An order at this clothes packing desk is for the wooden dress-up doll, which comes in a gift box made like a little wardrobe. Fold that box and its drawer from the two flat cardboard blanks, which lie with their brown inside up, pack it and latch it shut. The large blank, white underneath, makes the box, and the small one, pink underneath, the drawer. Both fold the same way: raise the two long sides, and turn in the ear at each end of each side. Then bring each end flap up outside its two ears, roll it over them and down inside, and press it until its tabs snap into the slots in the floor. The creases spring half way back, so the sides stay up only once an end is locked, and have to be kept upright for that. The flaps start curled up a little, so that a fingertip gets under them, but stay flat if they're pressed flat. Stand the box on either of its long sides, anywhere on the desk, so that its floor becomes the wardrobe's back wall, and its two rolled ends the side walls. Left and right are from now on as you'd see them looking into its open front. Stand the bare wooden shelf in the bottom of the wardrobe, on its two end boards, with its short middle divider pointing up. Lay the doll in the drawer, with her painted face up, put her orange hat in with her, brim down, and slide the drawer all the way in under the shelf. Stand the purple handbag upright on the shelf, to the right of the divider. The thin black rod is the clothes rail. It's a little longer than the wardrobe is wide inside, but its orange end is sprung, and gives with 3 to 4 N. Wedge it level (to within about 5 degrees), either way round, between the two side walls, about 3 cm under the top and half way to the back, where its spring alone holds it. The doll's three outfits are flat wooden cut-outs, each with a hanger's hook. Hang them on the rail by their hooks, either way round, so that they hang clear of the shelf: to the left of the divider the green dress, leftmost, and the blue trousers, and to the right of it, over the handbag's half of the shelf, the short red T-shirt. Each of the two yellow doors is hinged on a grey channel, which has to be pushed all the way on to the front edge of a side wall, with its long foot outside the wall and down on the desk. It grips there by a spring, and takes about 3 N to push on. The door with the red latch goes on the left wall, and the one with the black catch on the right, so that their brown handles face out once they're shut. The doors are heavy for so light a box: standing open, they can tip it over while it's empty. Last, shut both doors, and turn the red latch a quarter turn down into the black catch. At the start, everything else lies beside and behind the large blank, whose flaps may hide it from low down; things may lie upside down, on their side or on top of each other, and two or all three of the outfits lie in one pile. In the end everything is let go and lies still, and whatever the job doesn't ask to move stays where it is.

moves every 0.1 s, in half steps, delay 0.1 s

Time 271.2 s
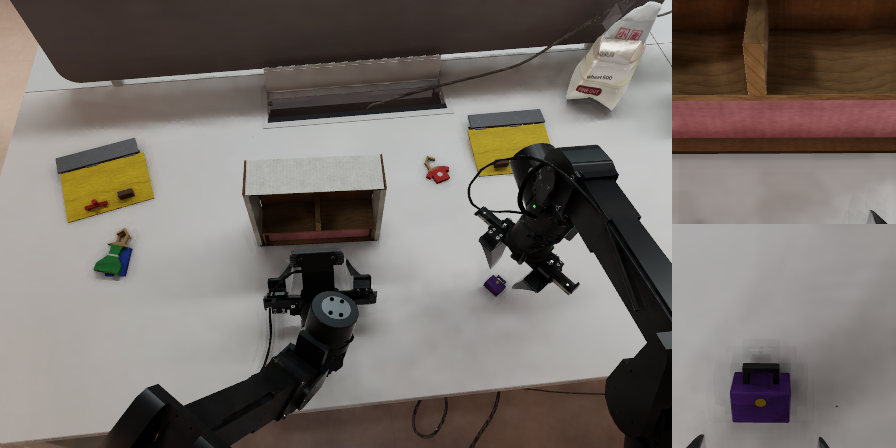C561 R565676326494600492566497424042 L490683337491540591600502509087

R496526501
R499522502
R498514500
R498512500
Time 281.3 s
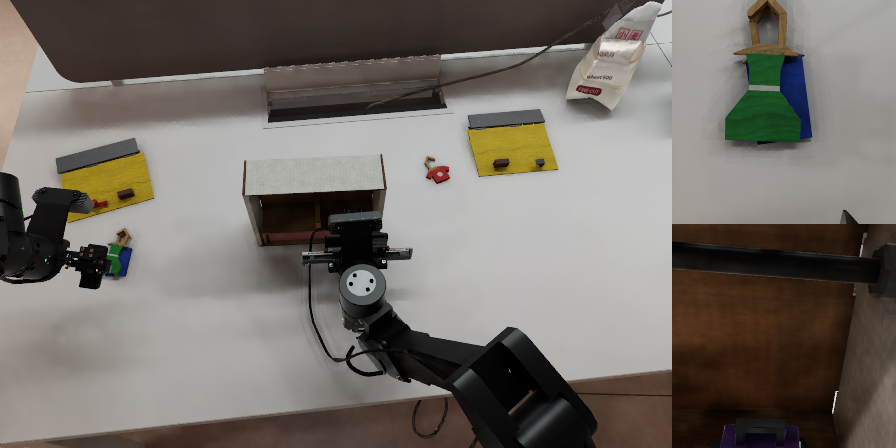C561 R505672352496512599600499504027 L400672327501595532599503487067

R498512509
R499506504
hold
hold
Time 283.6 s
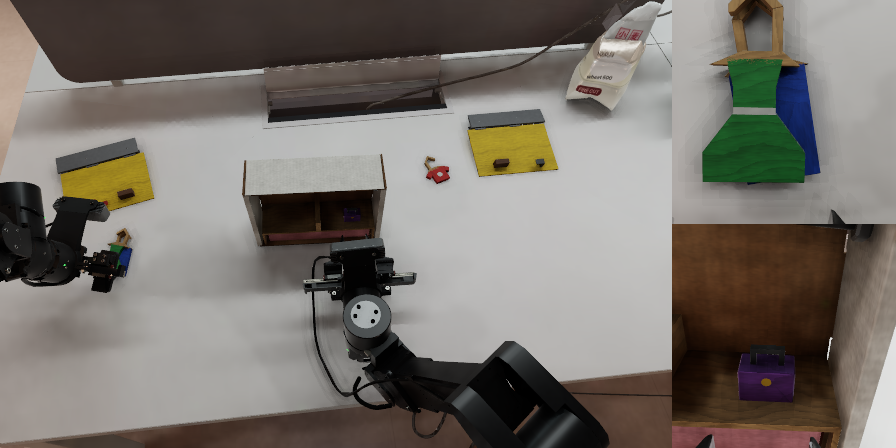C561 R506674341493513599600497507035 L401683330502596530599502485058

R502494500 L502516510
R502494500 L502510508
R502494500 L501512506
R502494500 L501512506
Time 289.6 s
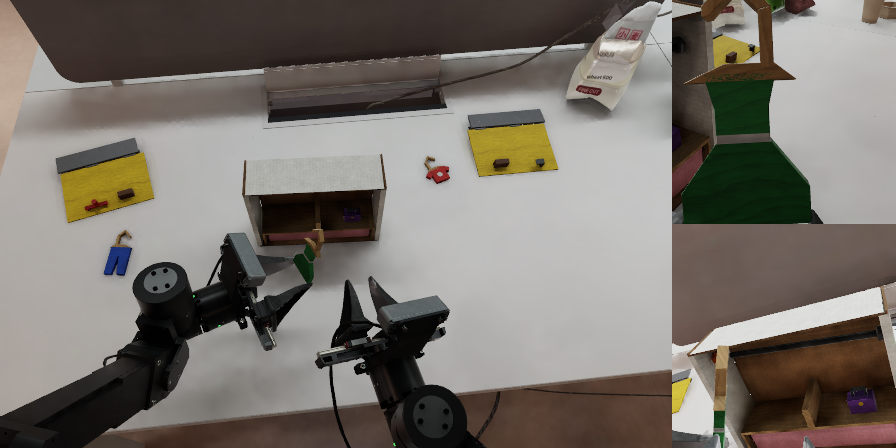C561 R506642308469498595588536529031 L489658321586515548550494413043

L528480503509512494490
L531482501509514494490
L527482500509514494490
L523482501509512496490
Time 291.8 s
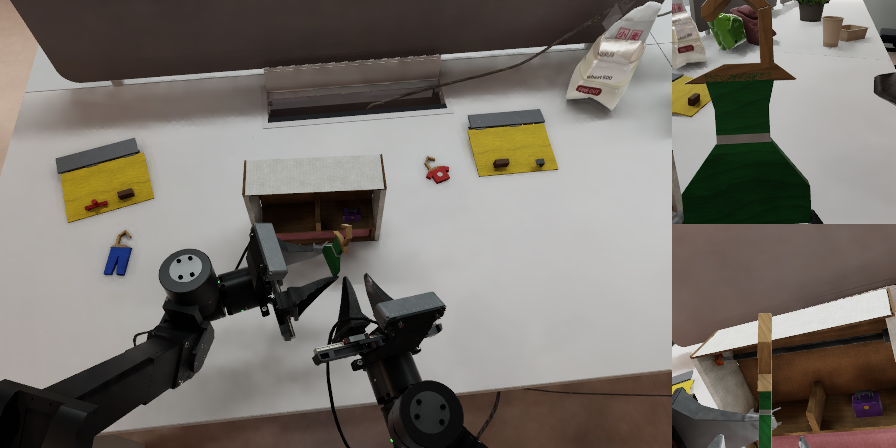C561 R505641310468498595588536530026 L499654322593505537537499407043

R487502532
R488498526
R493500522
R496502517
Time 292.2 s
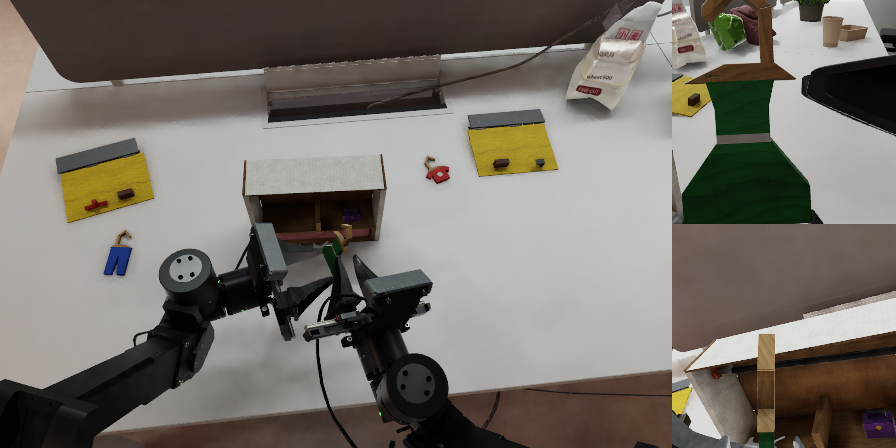C561 R502641316468497595588536531023 L499654322593505537537499407043

R498502515
R496500516
R496500516
R496500516
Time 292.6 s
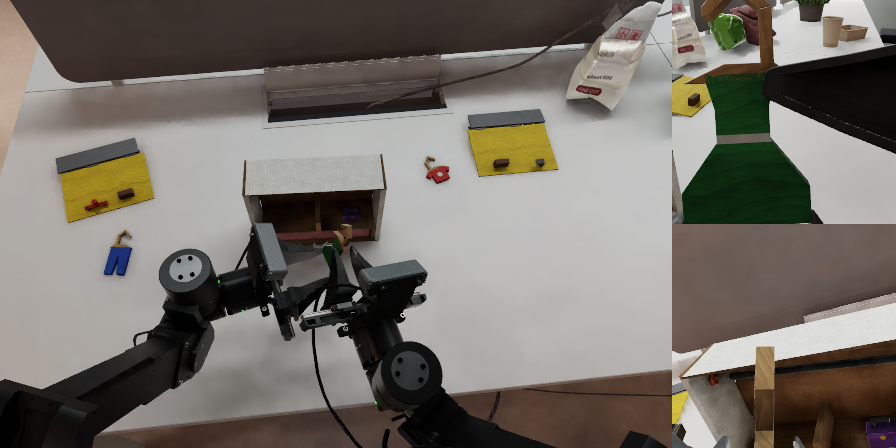C561 R501642319468497595588536531023 L499654322593505537537499407043

R497500513
R500500508
hold
hold
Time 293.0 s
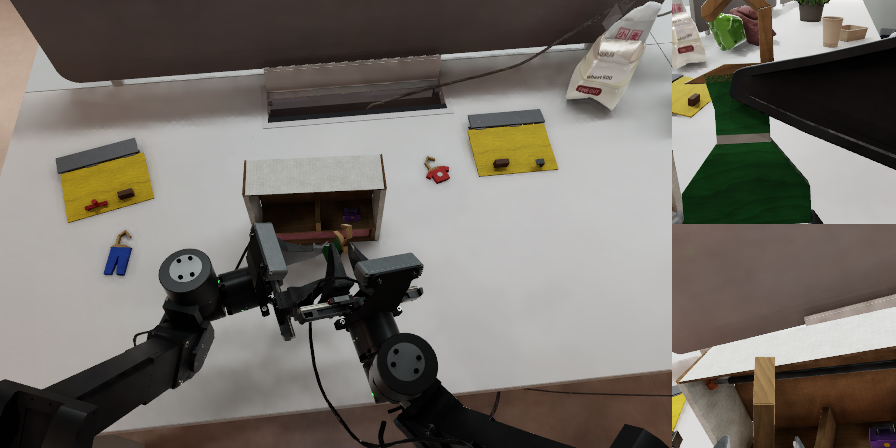C561 R500642321468497595588536531023 L499654322593505537537499407043

hold
R502500501501500498477
R502500501501500498477
R500500500502500500490
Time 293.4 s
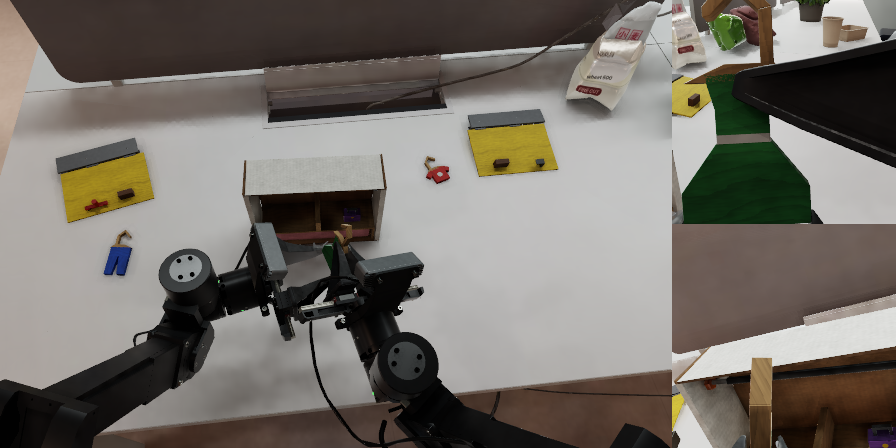C561 R501642321468498595588535531009 L499654322593505537537499407043

R500500500500500500494
R500500500500500500494
R500500500500500500494
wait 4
L500502500500500500519
L500500500500500500519
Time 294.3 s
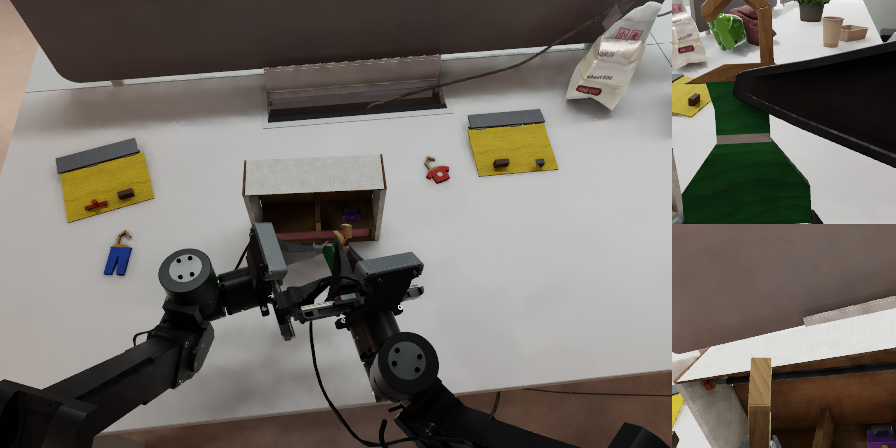C561 R501642321468497595588535531006 L499654322593505537537499407043

L500500500500500500515
hold
hold
hold
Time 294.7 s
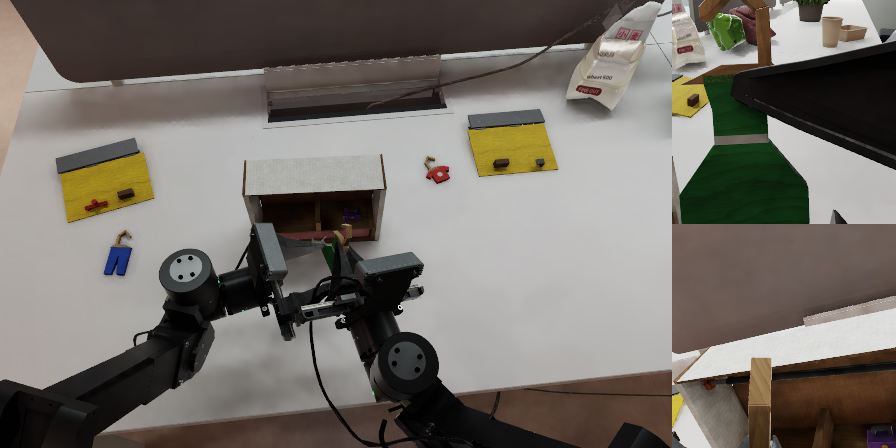C561 R501642321468497595588535531006 L499653322593505537537499407059

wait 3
L471500491
L442500481
L455500484
L453498485
L447500476
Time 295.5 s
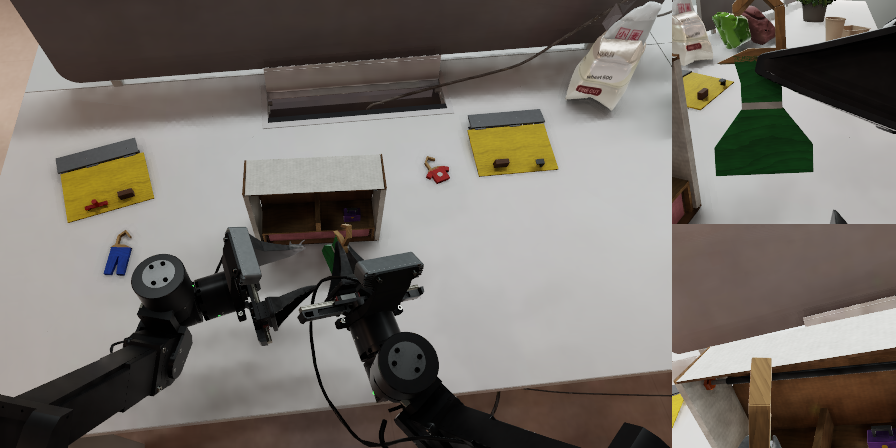C561 R501642321468497595588535531006 L491653320593505538538498407059

L458500482
L454488491499490504500
L448476490498482507500
L441474494496478509500
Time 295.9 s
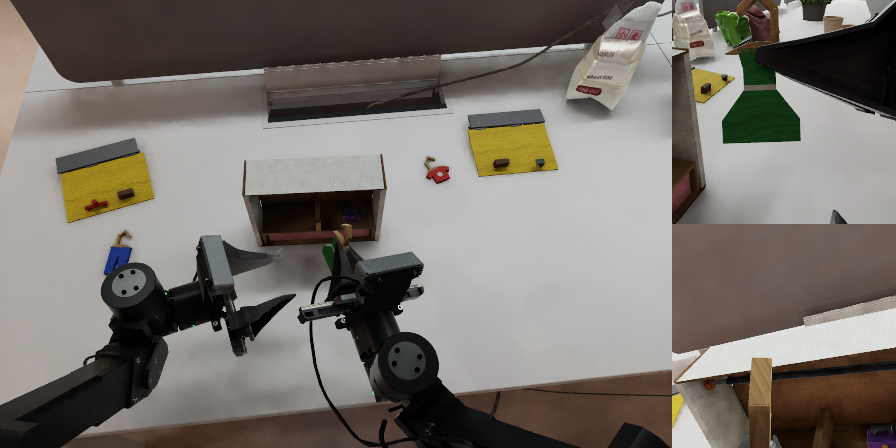C561 R501642321468497595588535531006 L483651317592506540540499408059

R483512508504506493494 L434480498494474510500
R465524515507512486494 L433482496492474508500
R458526514508514482494 L437482495492476508500
R461522516510516481494 L435482496490476511500
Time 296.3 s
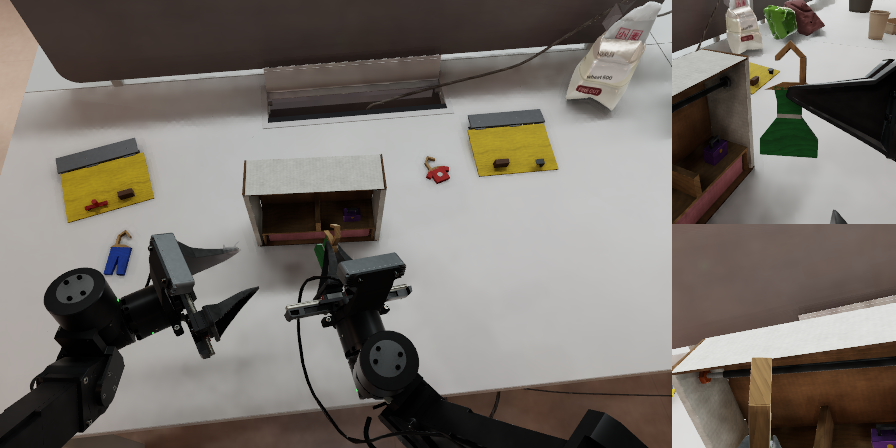C561 R496645323471497596591529528006 L470644316584511553554500416059

R462522520510518483494 L433482494490476511500
R463524517508516484494 L435484494490476511500
R459526518508518482495 L462496497493486506500
R460524520507518480494 L487508499494494501500
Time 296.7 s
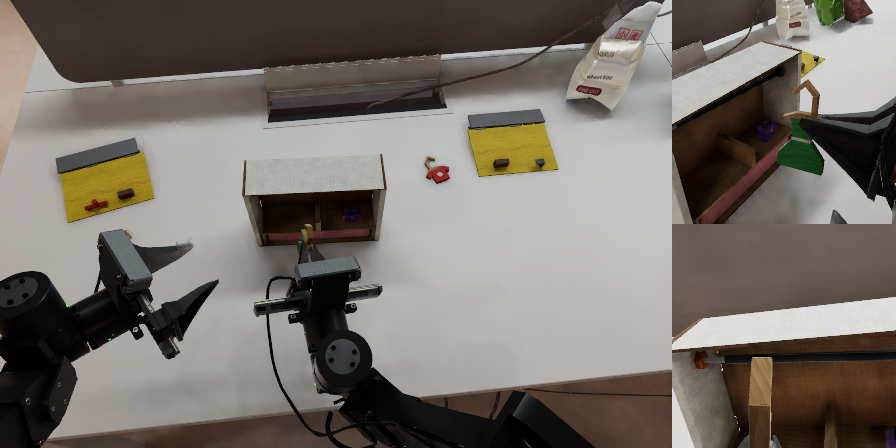C561 R487651327479495598596518521006 L457638315574518564565501424059

R463524515505516480494 L500510500
R482514509503512487495 L500510502
R485512508501510489495 L500510500
R483512508502510491495 L500510500
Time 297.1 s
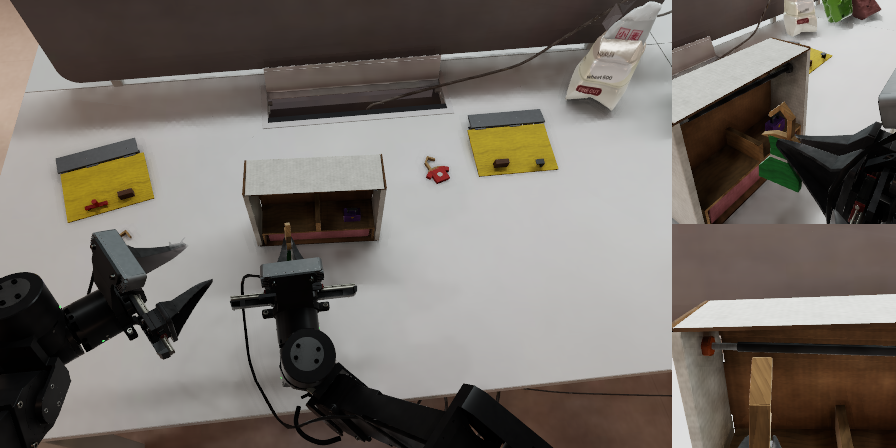C561 R481654330487493599599508514006 L456638315573519565566501425059

R481516507501508489495 L500506502
R483514506502508491495 L499504502
R487510505500506494495
R491508504500506494494
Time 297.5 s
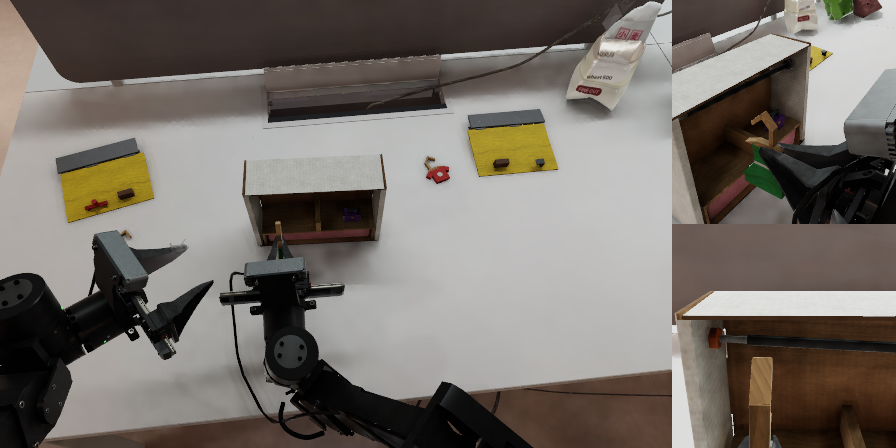C561 R477657331491493599600503509006 L456639315573519565567500425059

R488508503500506494495
R488510503500506492494
R490508502500504494494
R494504501
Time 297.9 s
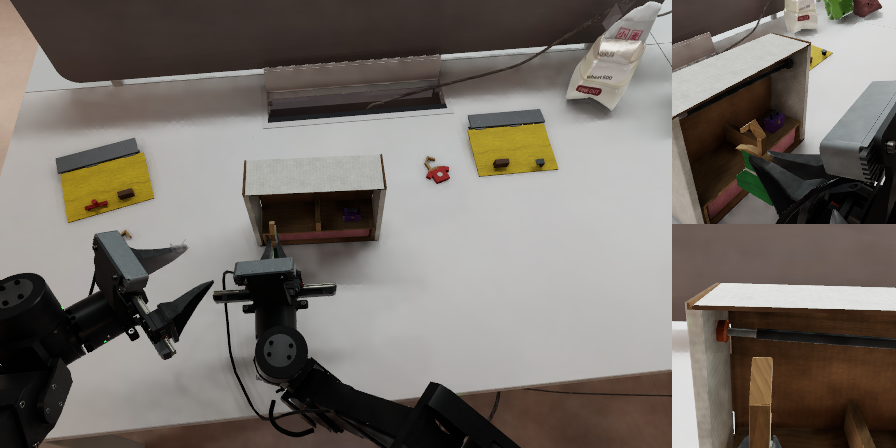C561 R475658332493492599600500507006 L456639315573519565567500425059

hold
hold
hold
R515500517498502499495 L479514505492488502500
R525500535 L459530510483478504500
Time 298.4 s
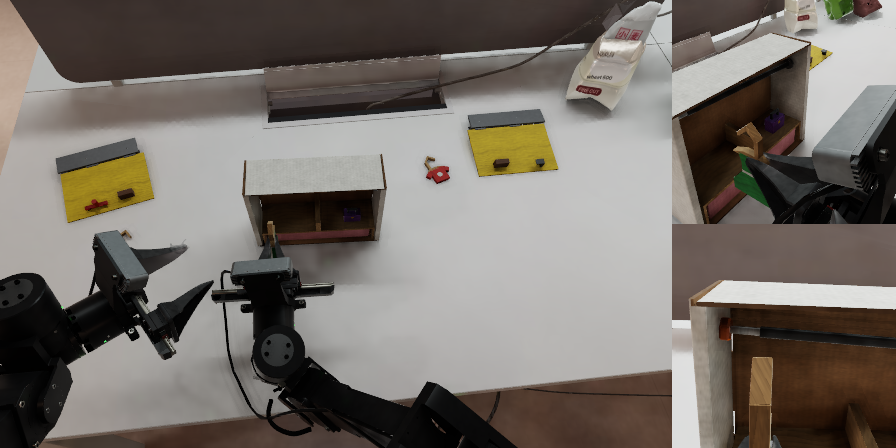C561 R475659332494492599600498506006 L456639316573519565567500425059

R534500547496500499495 L443540512479470507500
R535492551 L443542510477468508500
R530490548497498503494 L443540510477468508500
R524486546 L443540510477470508500
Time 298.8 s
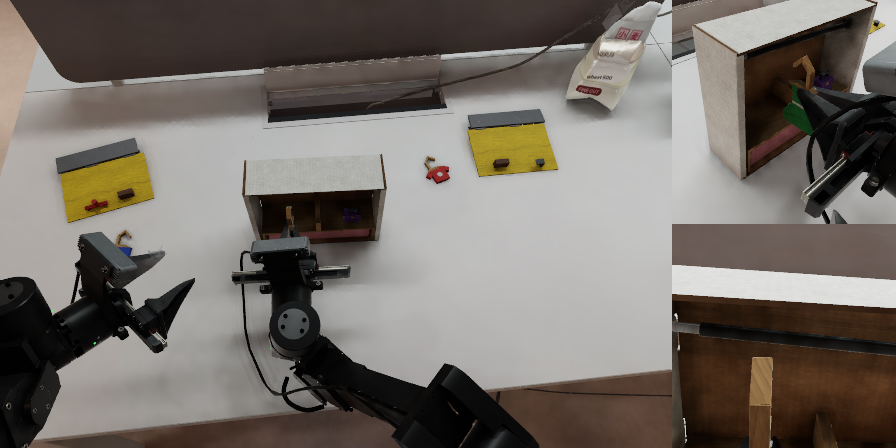C561 R482661341496496600600495504006 L446647318559532574579494439059

R514486540 L443540510477470508500
R504486534 L443538512479470507500
R497492528 L441542513477470508500
R494502526 L441542511476470510500
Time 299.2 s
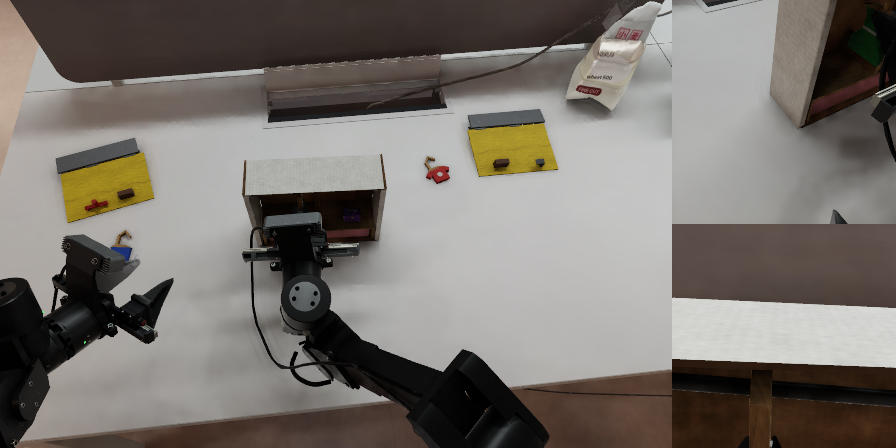C561 R485658348496495600600497504006 L436654320545544578588491454059

R498504517 L441542511476470510500
R500502508 L441544511476470510500
R497504503 L440544509476470510500
R494506501 L440542509476470512500
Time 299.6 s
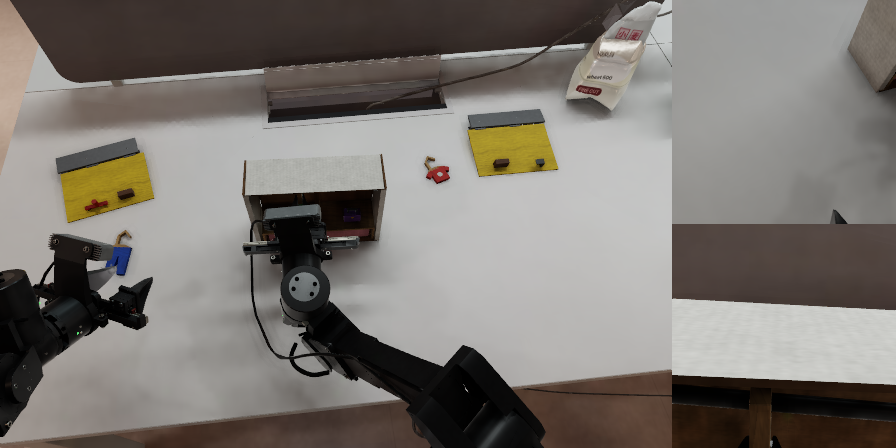C561 R484659351495496600600496505006 L423663322525560576596493475059

R479504499 L442540508478472512500
R467500498 L448536507480476511500
R466500494 L460528504483482508500
R474502494 L467522502487486507500
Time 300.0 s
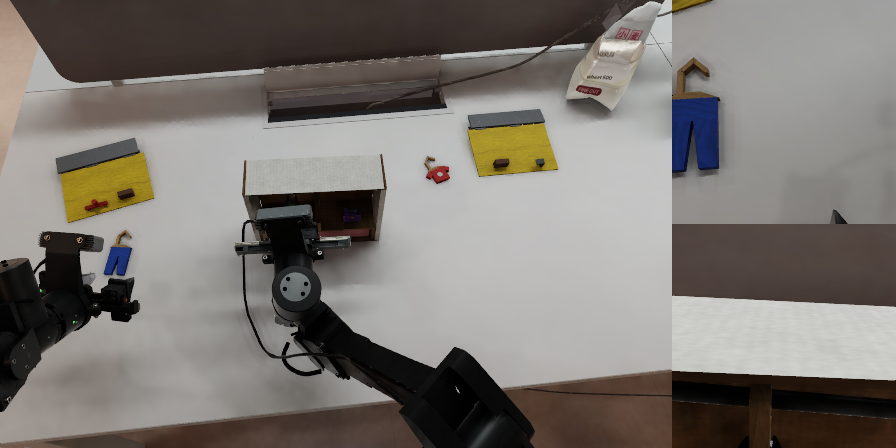C561 R480659351494496600600497506006 L413671323508571570600498491059

R481502499 L474518502489488505500
R486500501 L478516501491488504500
R487500499 L482512500491490504500
R487500499 L484510500493492504500
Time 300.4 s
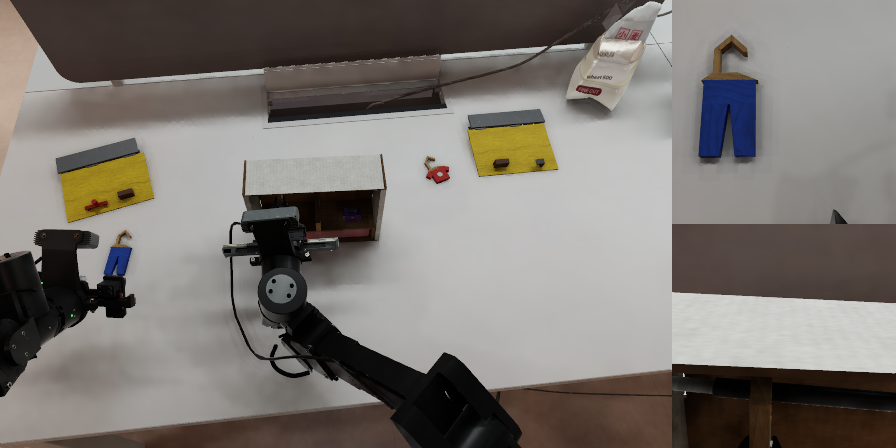C561 R476660351494496600600497506006 L408674324501575566600501497059

R489500499 L484510500495492503500
R489500499 L485510499495492503500
R492502500 L490506500497496503500
R494506500 L496502499
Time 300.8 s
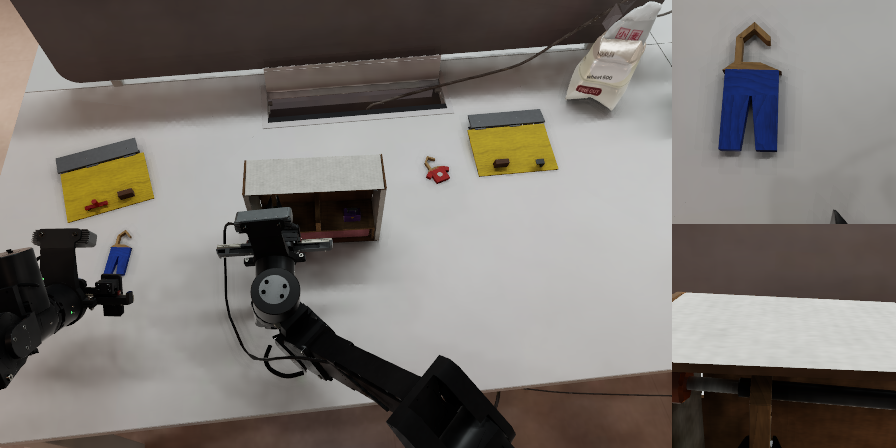C561 R474660351494496600600497506006 L406676324497578563600503502059

R498504499
hold
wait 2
R500502498498500500514
R500500500498500500507
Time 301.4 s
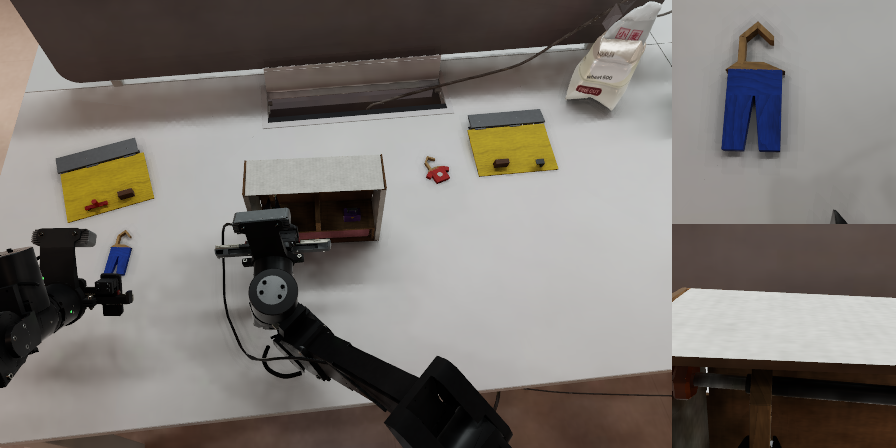C561 R473660351494496600600497506007 L405676324496578563600503502059

hold
hold
hold
hold
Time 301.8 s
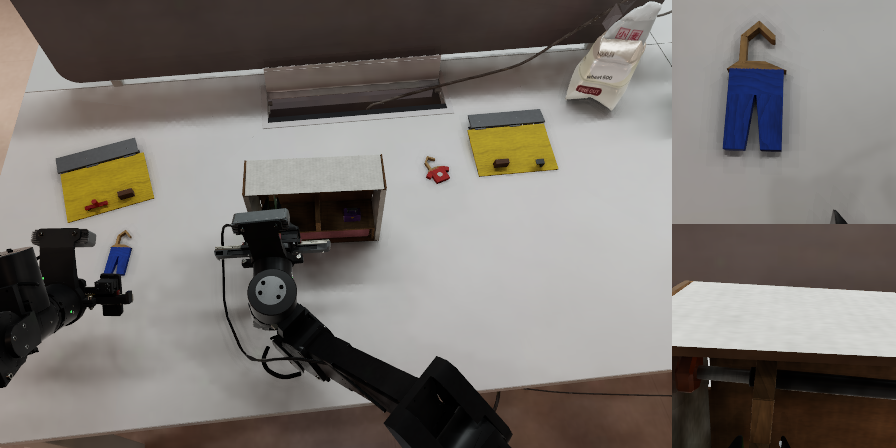C561 R473661350494497600600497506013 L405676324496578563600504502059

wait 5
R501500481 L497520513498500500491
R502502460 L495538528498502500491
R501498446 L494544534498504500491
R499494445 L496532532
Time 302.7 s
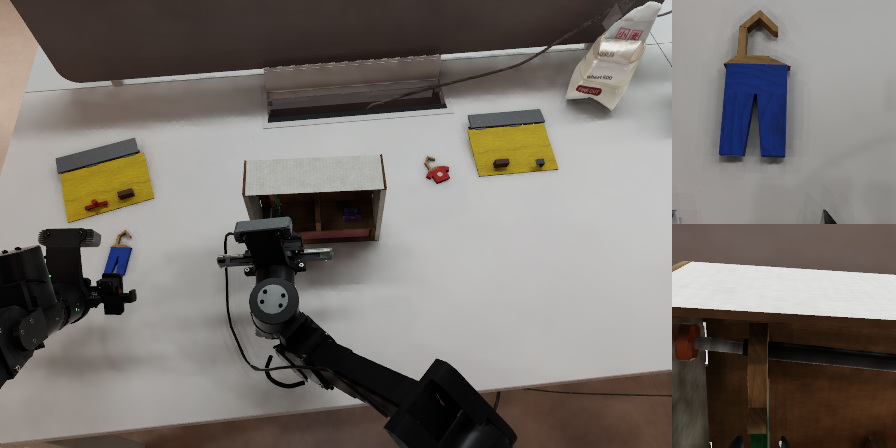C561 R474662346494498600600496506013 L405681326496580560600503502051

R501494454 L497520530
R503496470 L499512521502504501500
R503496487 L501512520
R501494496 L501512520
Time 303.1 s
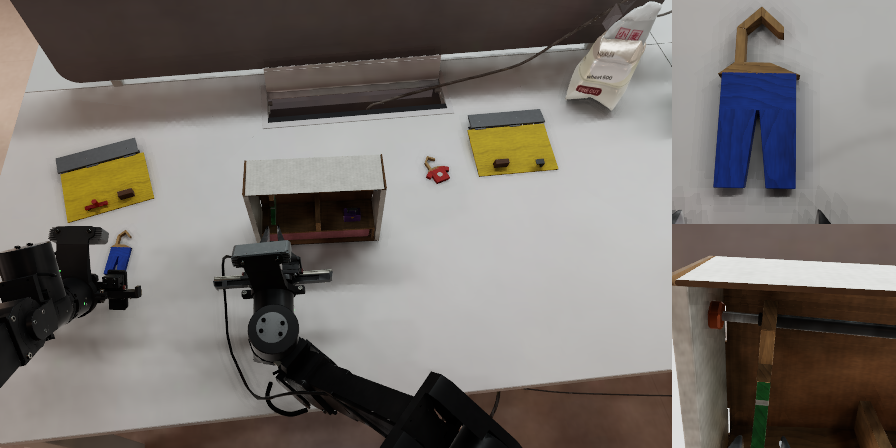C561 R474662338494497600600497506013 L404686330496580560600504501048

R500496498 L500514518
L501506514
L501504514
L499506515
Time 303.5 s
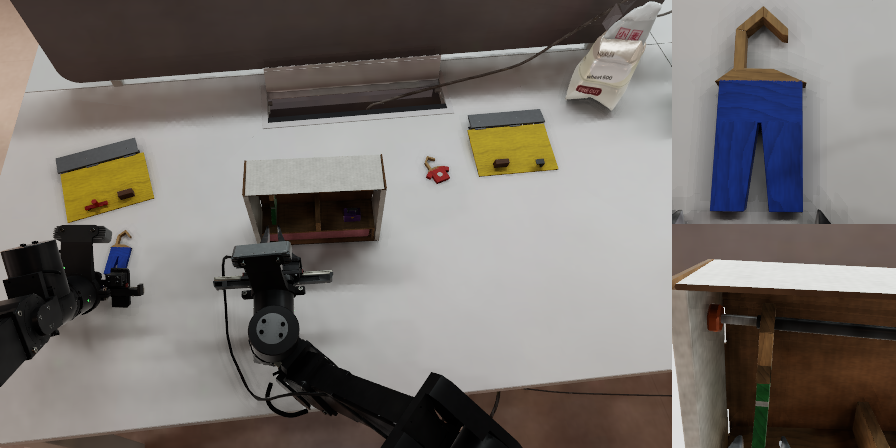C561 R474661338494497600600498506013 L403689332496580560600504501048

L502508516
L501512514
L502512510
L503512503
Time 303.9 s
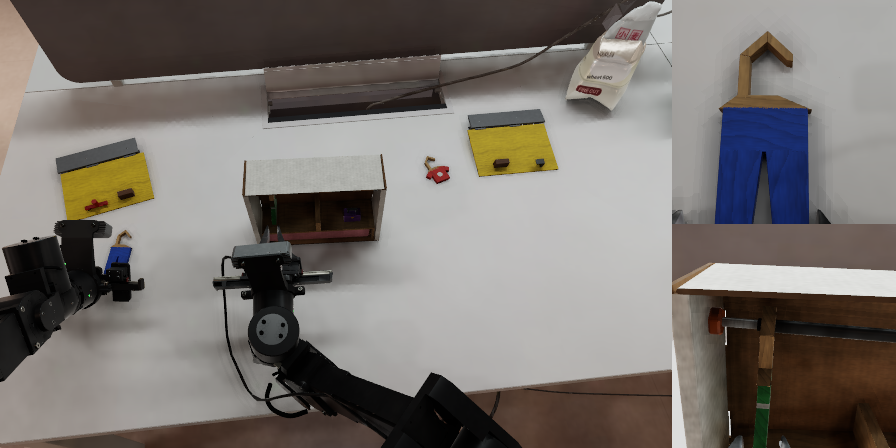C561 R474661338494497600600498506013 L403689335496578562600504501048

L503512497
L503512497
L503512497
L503512497496500499460
L505512495496500499460
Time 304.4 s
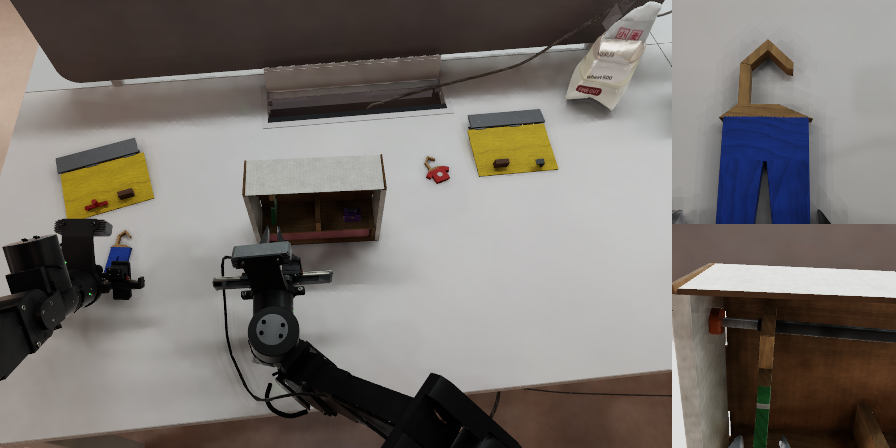C561 R474661338494497600600498506013 L403689335497578562600504500041

L498510492496498501467
L496510493496498501469
L496510493496498501469
L498508492496498501469
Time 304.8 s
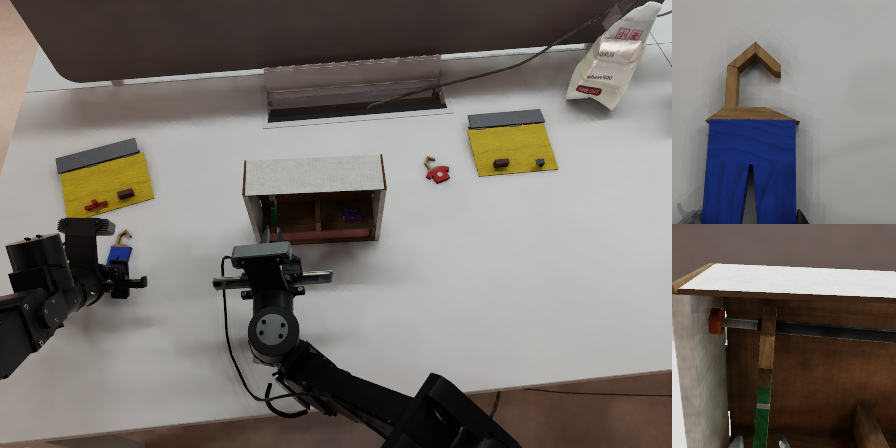C561 R474661338494497600600498506013 L404689336498578563600503499033

L499508494
L499508494
L496508493
L496508493
L497508495
L497508495
L497508495
L499508494
L499508494
L496508493
L496508493
L497508495
L497508495
R511490495491490498500 L496486493
R520480491485478498500 L498462492
R522468490479472499504 L500444492
R521468493478474501500 L502428500
R518484491476476502500 L527416510517510502490
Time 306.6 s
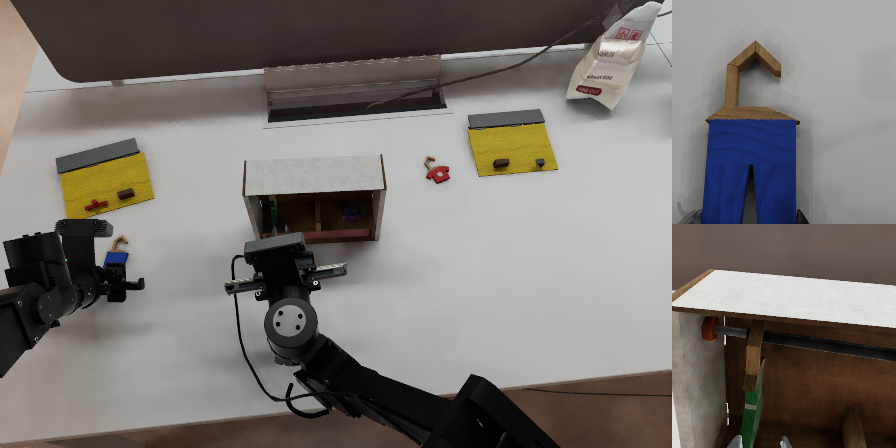C561 R478658336485504599599496516014 L403688332495582557600505501033

R512492489476478502500 L552416512528516505490
R510496491480484501500 L557428515531518507490
R512492491482486502505 L560428516532518506490
R514492490480486503505 L560422516535518508490
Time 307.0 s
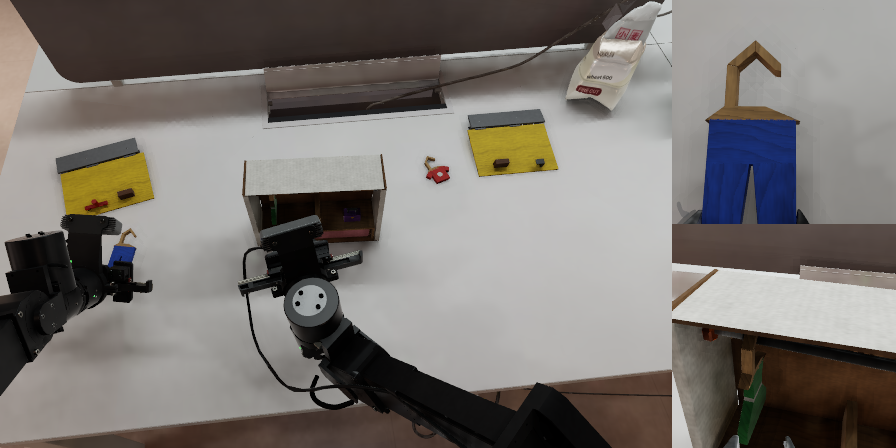C561 R481654335472518594596500529017 L411679331497578563600508495033

R513492493482488502500 L551424516532516506490
R513490493478488503500 L558424517534516506490
R516492490474486502500 L564424511534518506490
R514492490476488504500 L557430513532516504490
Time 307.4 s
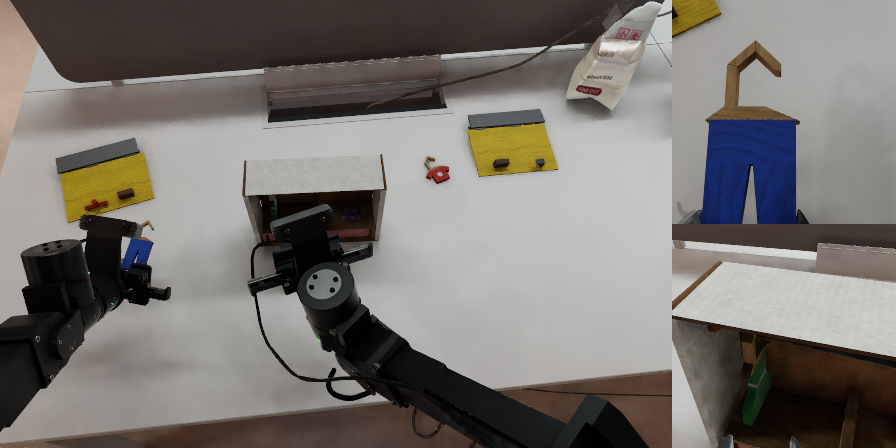C561 R484651333464529589593505536021 L421672330499569572598514487033

R515488492477490506500 L559428514534516504490
R514488488473488507500 L564428511538518503490
R512488491479490505500 L559430512533516502490
R507494494474506527500 L561426512535518502490
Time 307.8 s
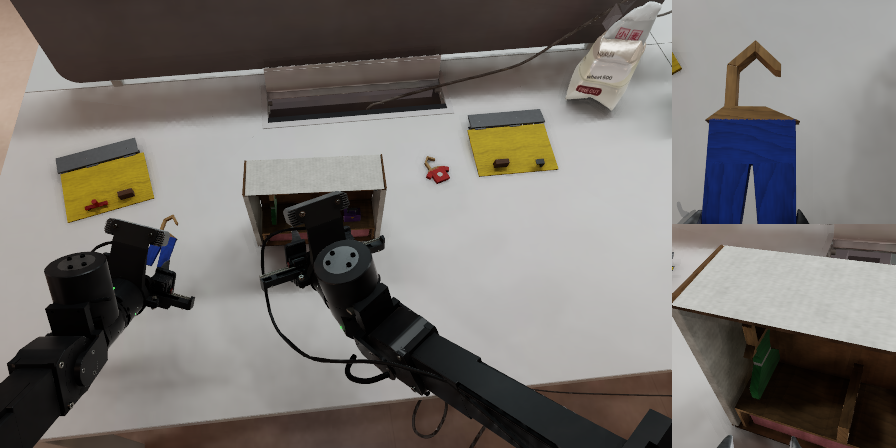C561 R487649332458540581591513540021 L431666330504560580596520481033

R501502496465520550500 L568426508538518503490
R500500498469522549500 L562432507533516502490
R500496500467526558500 L533442510531530535490
R502494500461532567500 L513450511530542573490
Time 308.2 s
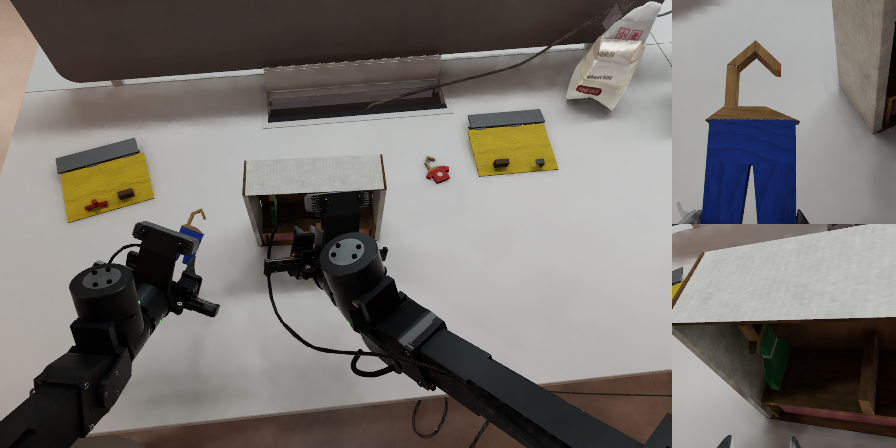C561 R487649331456543579587542526021 L442661330510550586592528474033

R502496501455538577500 L507458511532550595490
R502496501454540579500 L507458511531552601490
R502496501452540582500 L509458510532554603490
R502496501452540582500 L509460510532556603490
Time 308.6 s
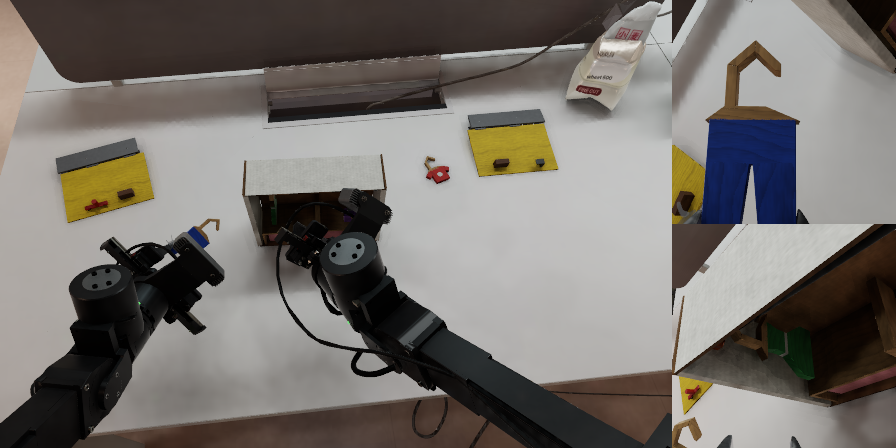C561 R487649331455544578561579491021 L441660330509546588551574456033

R511488495456522554506 L511460510531556601490
R518480491458504531506 L511460510531556601490
R524474488459494516500 L511460510531556601490
R525478485460492512500 L511460510531556601490
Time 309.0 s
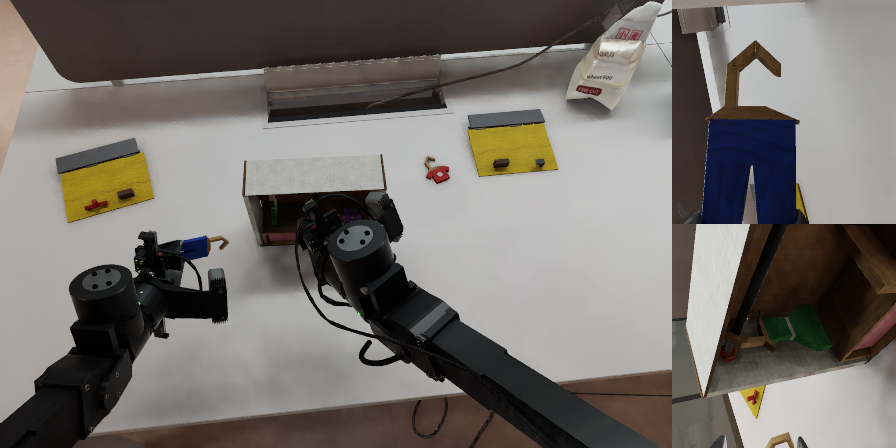C561 R489646331451549572532587462026 L442659330512545589481589458033

R520490481461492510500 L538450505537542565490
R517492479463492509500 L568438502540530527490
R513494484475494506500 L563436503534520506490
R515492486473496507500 L561430503535516500490
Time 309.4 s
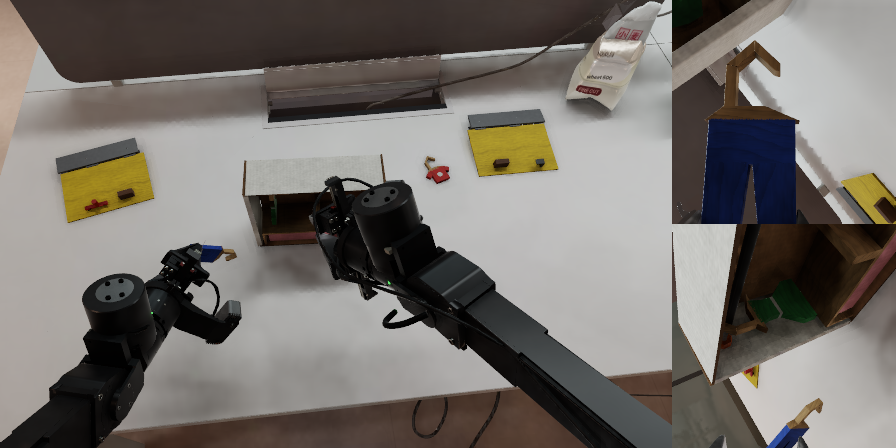C561 R492643329445559559529580447026 L447659329517540590442578476033

R517488485467496508500 L566430502538516497490
R514492488473496509500 L558436502532516496490
R515502486471498507500 L560438502534516496490
R515500484465496509500 L571442497536518495490
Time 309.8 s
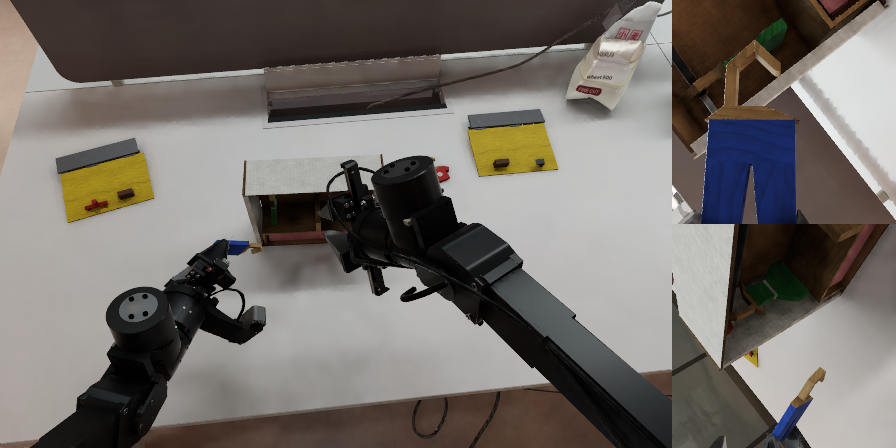C561 R495639328440564548525572435026 L459652329525526593439579494033

R511496487473496507500 L559446498530514495490
R513498486473498507500 L557444496531514492490
R513500484471498507500 L557448496531514492490
R513496484471498509500 L559450496532514494490
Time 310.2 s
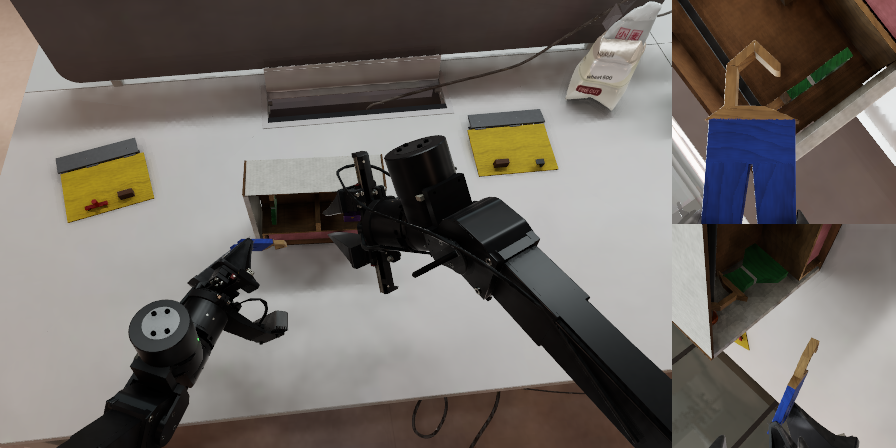C561 R497637327436568537523562425026 L469650328531515594440580508033

R510500489481500505500 L539450499525510494490
R508502490483500504500 L531452499523508492490
R503502489483500504500 L532456496523510492490
R506500490483500504500 L536456495523510494490
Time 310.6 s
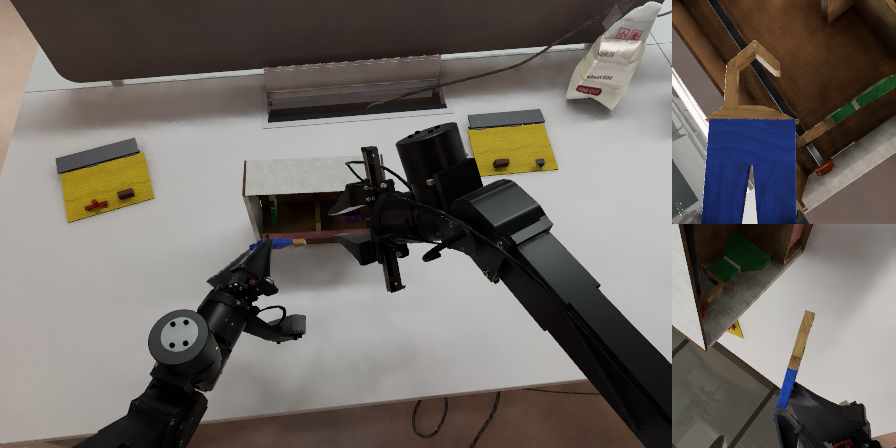C561 R499635326434569530521555419026 L475648328535507593441579517033

R508502492484500504500 L530456497521510495490
R506502492486498503500 L526456496519508493490
R504502493486498503500 L526456496519508493490
R504502493486500503500 L526456498519508493490
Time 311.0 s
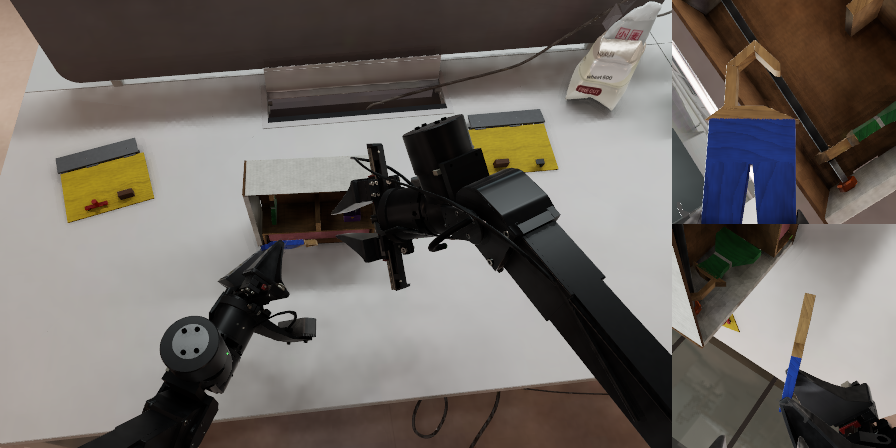C561 R500634325432569526520551416026 L479648327538502593442578522033

R504502491486500503500 L524456498519508493490
R504502493490500502500 L520456497517508494490
R502504493492500502500 L516456496515506494490
R503504495494500501500 L510458500515506494490
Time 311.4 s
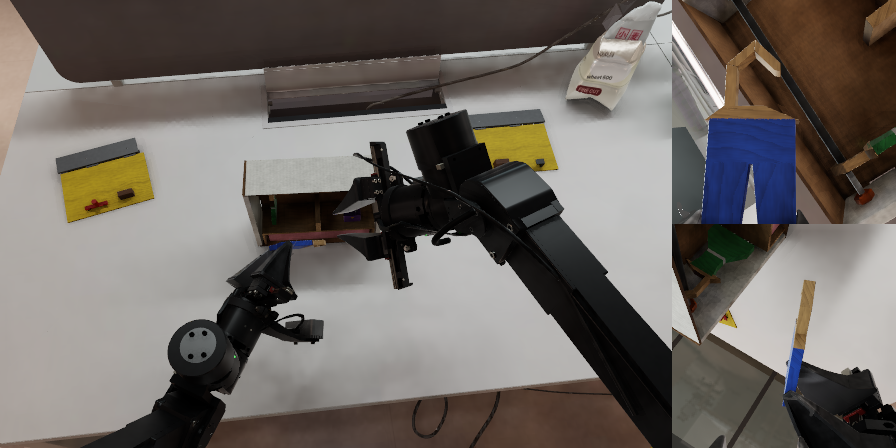C561 R500634325432569523519548414026 L482647327539499592443578525033

R501504496 L510460500513506495490
R501504496 L508458500513504493490
R501504496 L508460498513504493490
L508468498509504496490
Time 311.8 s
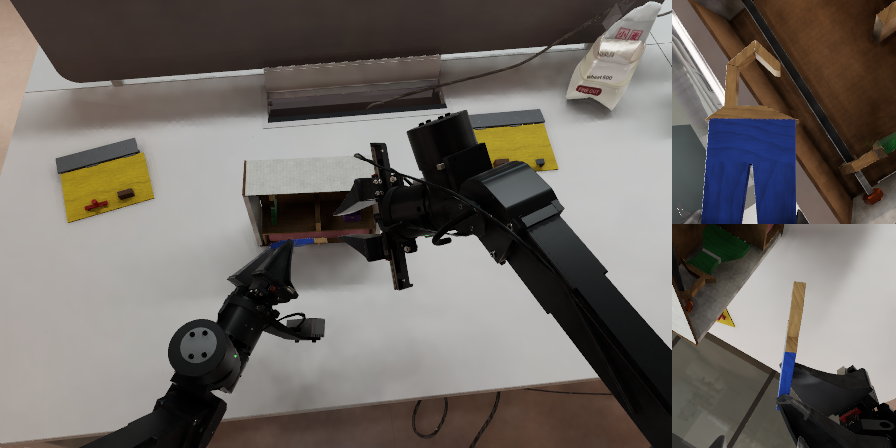C561 R500634325431569522519546413026 L482646327540497592443578527033

L505478497505504497490
L503486497
L502494500
hold
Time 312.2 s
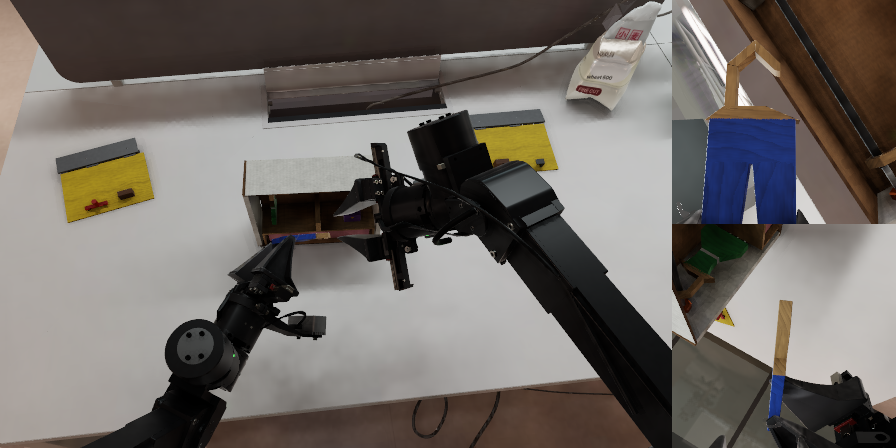C561 R500634325431569522519546413026 L483642327541493591445578531033

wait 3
R484518504496500501500
R473534507492502500500
R469536508494502500500
R471526507496502501500
